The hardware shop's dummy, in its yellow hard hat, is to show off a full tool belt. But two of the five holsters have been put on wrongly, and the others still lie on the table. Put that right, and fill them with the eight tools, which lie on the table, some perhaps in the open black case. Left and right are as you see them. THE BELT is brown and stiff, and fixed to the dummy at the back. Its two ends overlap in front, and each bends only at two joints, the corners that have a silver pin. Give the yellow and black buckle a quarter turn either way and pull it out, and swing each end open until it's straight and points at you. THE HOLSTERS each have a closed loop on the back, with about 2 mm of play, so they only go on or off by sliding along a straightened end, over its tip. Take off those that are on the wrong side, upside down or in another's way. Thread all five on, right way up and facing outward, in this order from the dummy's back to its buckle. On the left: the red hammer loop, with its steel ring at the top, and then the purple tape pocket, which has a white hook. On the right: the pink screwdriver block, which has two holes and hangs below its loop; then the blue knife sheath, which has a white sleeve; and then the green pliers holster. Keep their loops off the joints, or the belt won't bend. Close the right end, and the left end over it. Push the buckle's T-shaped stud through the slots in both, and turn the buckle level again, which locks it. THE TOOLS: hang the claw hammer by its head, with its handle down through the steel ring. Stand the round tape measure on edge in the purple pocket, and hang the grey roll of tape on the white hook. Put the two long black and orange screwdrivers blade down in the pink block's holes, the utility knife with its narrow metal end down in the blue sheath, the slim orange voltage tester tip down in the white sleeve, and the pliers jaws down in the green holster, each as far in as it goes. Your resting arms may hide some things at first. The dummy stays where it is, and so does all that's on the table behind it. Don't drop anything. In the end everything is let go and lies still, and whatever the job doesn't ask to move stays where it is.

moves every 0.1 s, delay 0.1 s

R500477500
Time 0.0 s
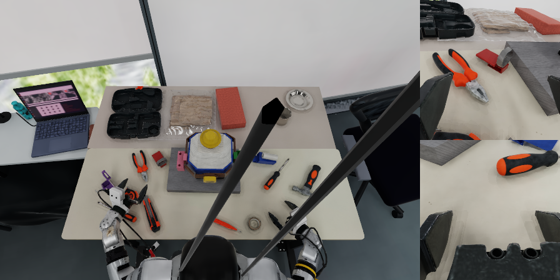C561 R571738311446537576583506556082e570709238 L434719329534517593594485468082e440710245

R499454500
R489444503502500496470
R480448507503500491470
R470461508505498485482
R466471507506497482500
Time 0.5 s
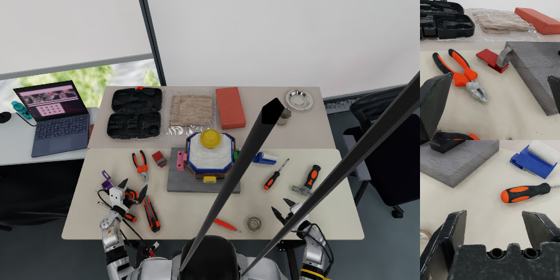C561 R567722312449541575582499557053e574703234 L434719329534517593594485468082e440710245

R475483505505498487500
R475487504506496486500
R471488504507494484500
R465488504509492481500
R466489503511492481500
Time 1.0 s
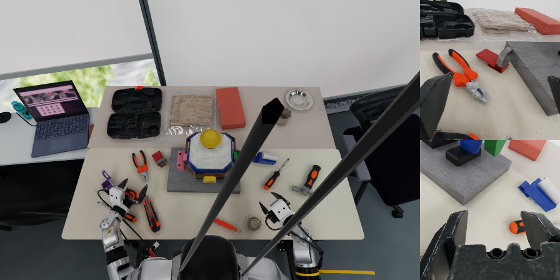C561 R553714314452544576575475561052e576700233 L434719329534517593594485468082e440710245

R469492503512492482500
R471493503513492483500
R474495504514492484500
R475496504515492484500
R475496504516491485500e508493514
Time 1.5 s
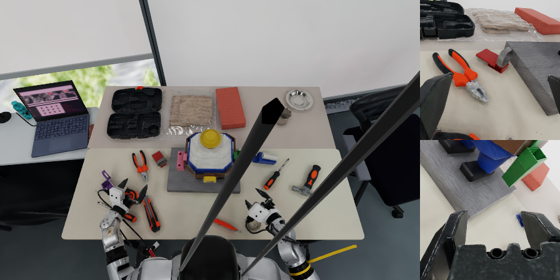C561 R540711315454542578557446562052e578699237 L434719329534517593594485468082e440710245

R474495504516491485500e508493516
R474495503517491487500
R474494503518491489500
R474496503518491489500
R474495503519490490500
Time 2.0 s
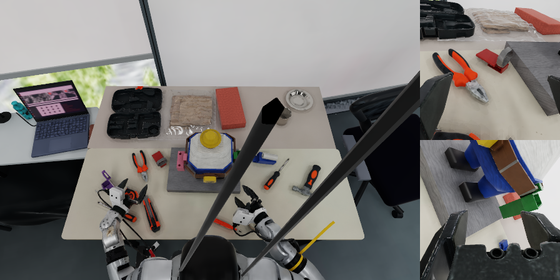C561 R529708317450530581536422551052e580697244 L434719329534517593594485468082e440710245

R476496502519491490500
R477497500519490490500
R477496500519490490500
R478497500519491491500
R485498500513494494500
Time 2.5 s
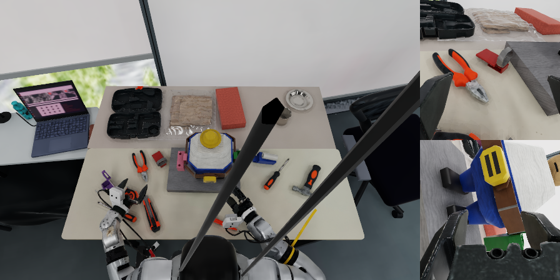C561 R519706318441515579517406530052e579700250 L434719329534517593594485468082e440710245

R487499499511494495500
R487497499511494495500e494509504
R486496500512494495500e494510505
R491497500509496496500
R492499500508497495500
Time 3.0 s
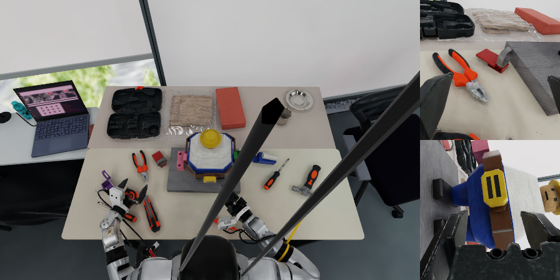C561 R513705319435507576508402515052e577703253 L434719329534517593594485468082e440710245

R492498500508497496500
R490496500510496496500
R490497500510495496500
R491497500508496497500
R494498499505498498500
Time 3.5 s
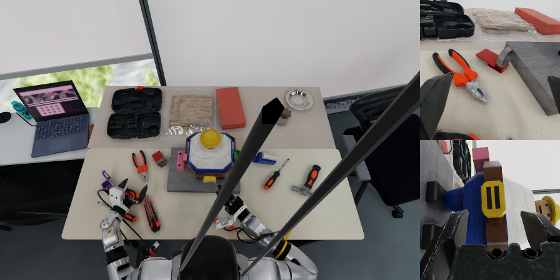C561 R510705319431502573501400504052e577704255 L434719329534517593594485468082e440710245

R497498499
R498497499
R498497500
R498497500
R499498499
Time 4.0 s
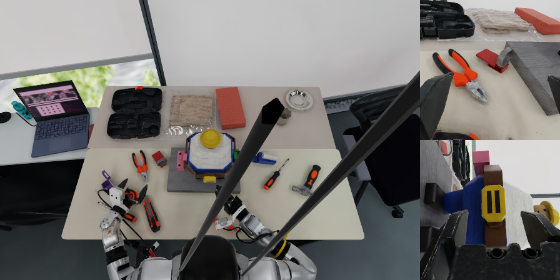C561 R509705319430501572499400501052e576704256 L434719329534517593594485468082e440710245

R499499499
R500499500
R500499500
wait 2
R495500508
R490500514
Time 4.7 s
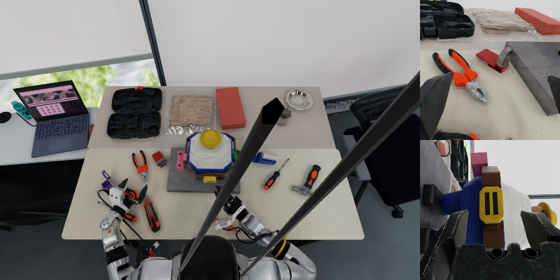C561 R508704319430500571500400500052e576705257 L434719329534517593594485468082e440710245

R489503517
R492506514
R494506512
R496504509
R496503508
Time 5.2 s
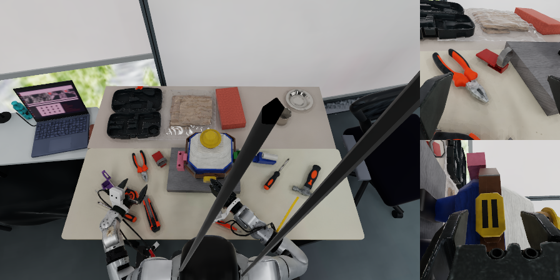C561 R504704324430500571501400500052e572708263 L434719329534517593594485468082e440710245

R496502507
R495502508
R496502508
R496502507
R498502504
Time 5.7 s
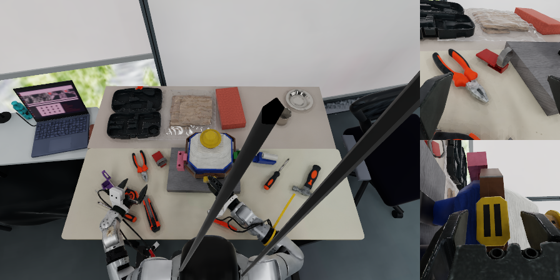C561 R502704327430500571500400500052e570709265 L434719329534517593594485468082e440710245

R500501502
hold
hold
R501500502501500500460
R500500501501500500460
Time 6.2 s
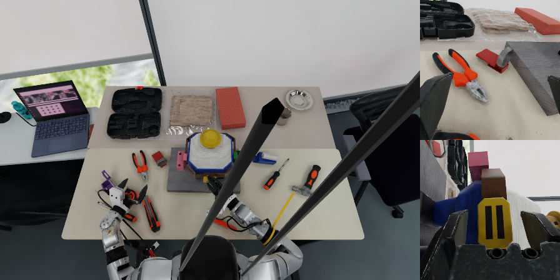C561 R501704327430501571500400501045e569709266 L434719329534517593594485468082e440710245

R500499501501500500464
R500499500501500500471
R500499500501500500471
R500499500501500500471
hold
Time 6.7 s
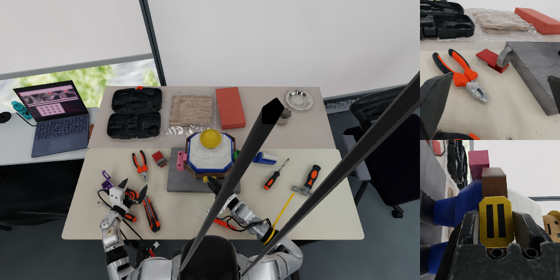C561 R502704328430500571500400500031e569709266 L434719329534517593594485468082e440710245

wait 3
R500500500500500492490
R500500500499501484490
R501500500499501478490
R502501501499501478490
R502501501499501478490
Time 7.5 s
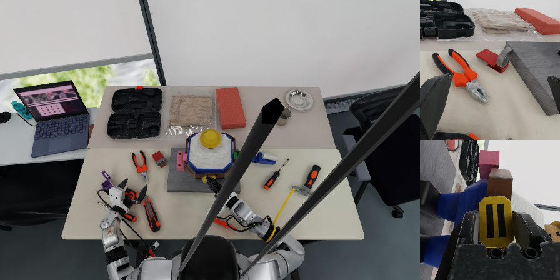C561 R501705328431514571480402500030e570706269 L434719329534517593594485468082e440710245

R502500501499502478490
R502500501500502477490
R503500501500502477490
R503500501500501477490
R503500501500501477490
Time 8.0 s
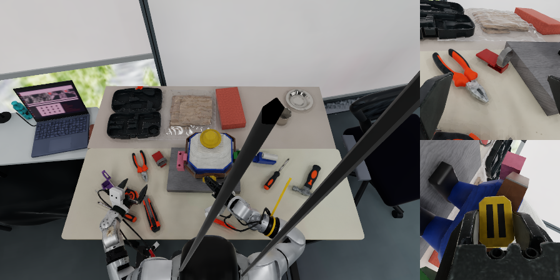C561 R502706328440538571448415501030e570701277 L434719329534517593594485468082e440710245

R503500501500501477490
R503500501500501478490
R503499501500501478490
R502499501500501478490
R502499502500502478490e484487520
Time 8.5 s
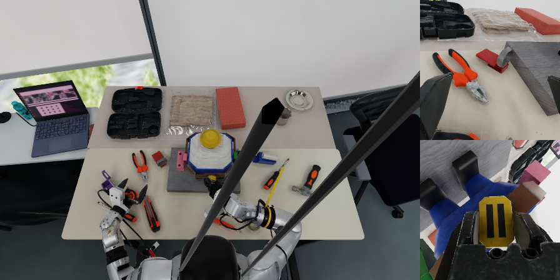C561 R503706327458557571421439501030e567694286 L434719329534517593594485468082e440710245

R502499502500501478490
R502499502500501478490
R502498502500501478490
R501498502500501478490
R501498502500501478490e484457517
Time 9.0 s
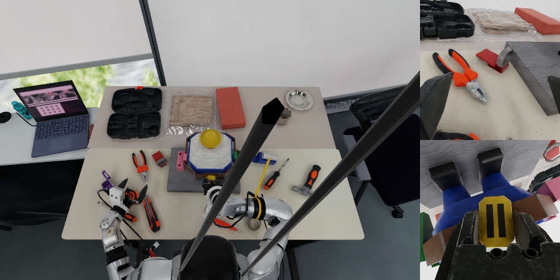C561 R504706327480568571404470501030e559687294 L434719329534517593594485468082e440710245

R502498502500501478490
R501498502500502479490
R501498502500502488490
R501498503500502495490
R500498498
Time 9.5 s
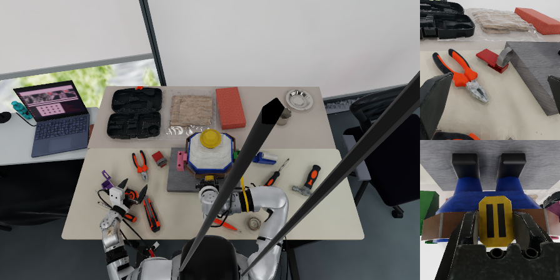C561 R504706327501570571400500500031e551671299 L434719329534517593594485468082e440710245

R500497493
R500497490
R499497489
R499498492
R499498493
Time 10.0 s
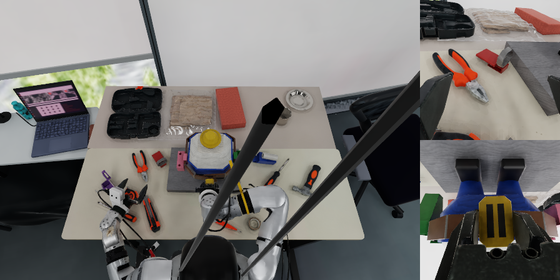C561 R504706324501570571400501501030e550667299 L434719329534517593594485468082e440710245

R501498494
R501498493
R501498495e494486498
R501498499
R502498502500503501490
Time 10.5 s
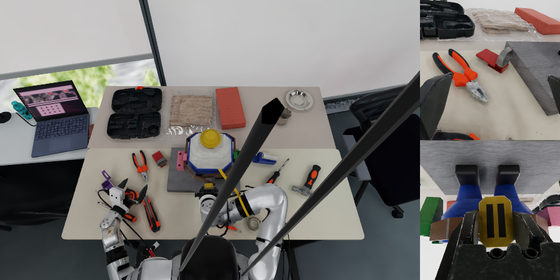C561 R504706320500570571400501499030e548664299 L434719329534517593594485468082e440710245

R501498503
R502498503
R502498503
R502498503
R501498502
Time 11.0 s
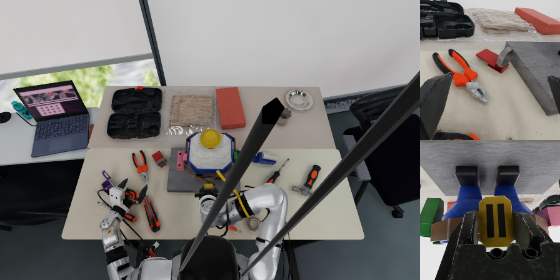C561 R504706320500571571400500500030e548662299 L434719329534517593594485468082e440710245

R501498502
R500498501
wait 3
R491508492501494499490
R482517484501489499490
R479521481501486499490
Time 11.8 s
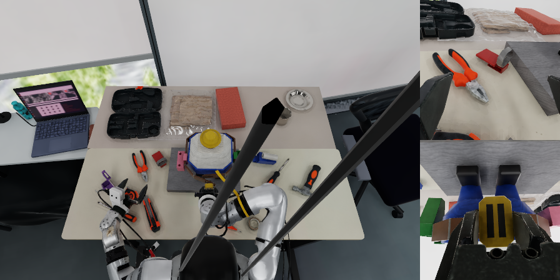C561 R503707319500570572400500500030e546663299 L434719329534517593594485468082e440710245

R478528482498485497490e475504504
R474536482496483495490e471504503
R476537483494484494490
R483536495496488496490
R479531505499487501490
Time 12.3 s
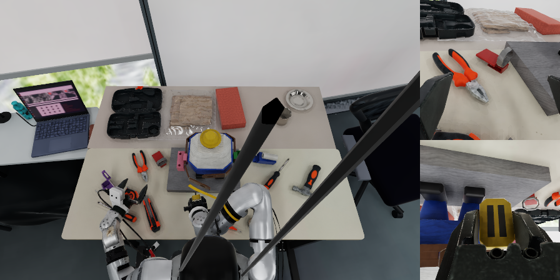C561 R492716313486570570403502478030e536665300 L434719329534517593594485468082e440710245

R477531507500486502490
R478530507500487501490
R482529506500488499490
R485527505500489498490
R489521503499491498490
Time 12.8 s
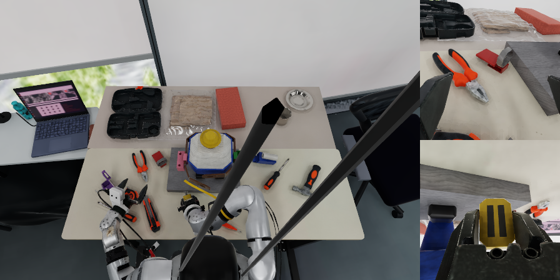C561 R482727317472569566407499462030e533672301 L434719329534517593594485468082e440710245

R495520500499494498490
R498519497499497499490
R500518495
R500515496
R500513496
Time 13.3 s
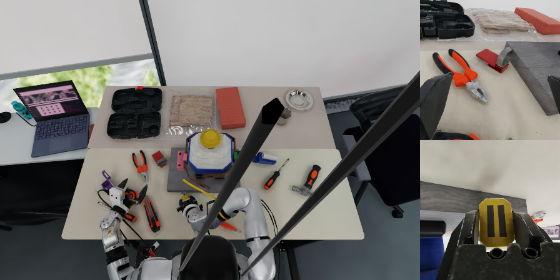C561 R480734318470570565409500458030e531676301 L434719329534517593594485468082e440710245

R499512495
R499512495
R500513495
R500511495
R500508495499498499490
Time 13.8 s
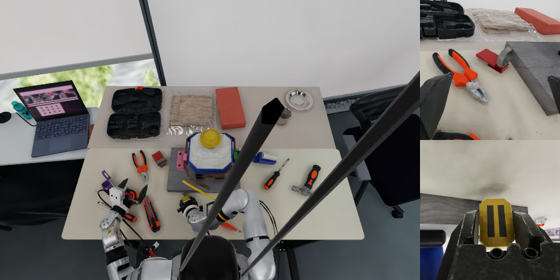C561 R480737318470569565409500458030e530678300 L434719329534517593594485468082e440710245

R499506494499497499490
R499506494498497499490
R499506494498497499490
R500506494
R501505496
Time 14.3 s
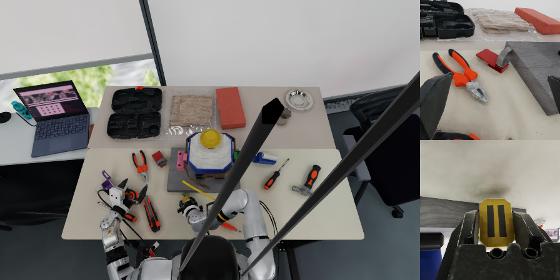C561 R480738318469570565410500457030e530679300 L434719329534517593594485468082e440710245

R500503497
R500501498
hold
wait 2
R500500500500501500520
R500500500500501500520
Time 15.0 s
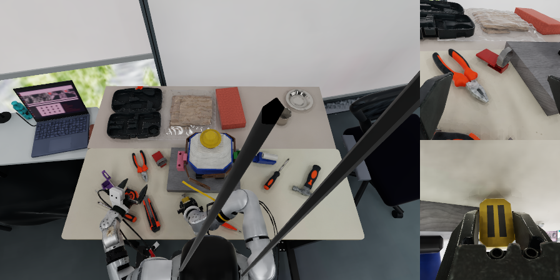C561 R480739317469570564410500456031e530679300 L434719329534517593594485468082e440710245

R500500501500501500516
hold
hold
hold
hold
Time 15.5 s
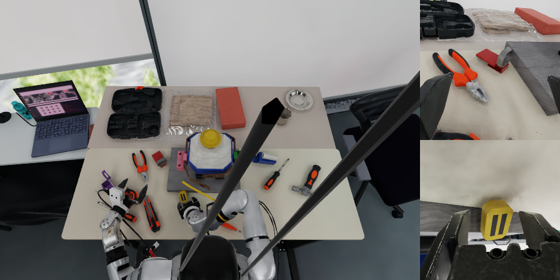C561 R480739317469570564410500456048e530679300 L434719329534517593594485468082e440710245

R506487487
R513473474
R524470476498501507500
R530475487498503513500
R527484494498503513500
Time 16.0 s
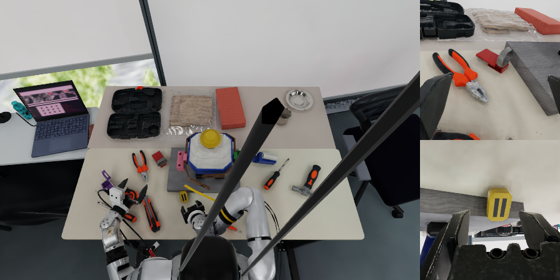C561 R487731312469570564409496459048e535675301 L434719329534517593594485468082e440710245

R526488494497502514500
R530488498497504516500
R526490499497503514500
R525490497497502514500e545499481
R529489498497503515500e550497472
